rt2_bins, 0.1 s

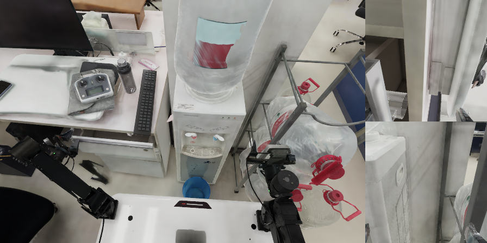R 245 -290 166, 100 1 -5, 1 -100 0, 88. L 319 559 2, 97 -20 -14, 14 0 99, 69. Camera -124 3 838, 56 4 -83, 7 -100 0

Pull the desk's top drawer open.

0 128 128 128 128 128 128 0 124 126 128 130 143 130 66
